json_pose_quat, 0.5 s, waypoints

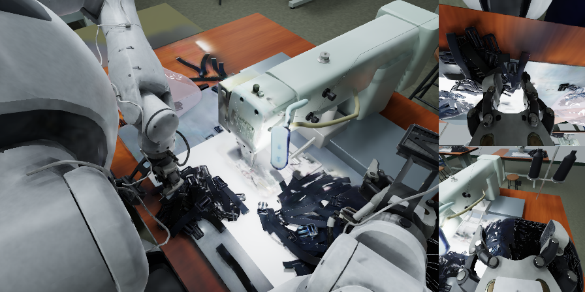R 456 -354 322, 94 22 -25, 24 -97 2, 120. L 213 58 39, 0 0 -100, -15 99 0, 37. Camera 50 -396 720, 39 53 -75, 81 -59 0
{"right": {"position": [0.456, -0.354, 0.322], "rotation": [0.065, -0.784, -0.101, -0.610], "gripper": 0.120}, "left": {"position": [0.213, 0.058, 0.039], "rotation": [0.002, 0.074, -0.997, -0.001], "gripper": 0.037}}

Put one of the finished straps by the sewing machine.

{"left": {"position": [0.213, 0.060, 0.012], "gripper": 0.036}}
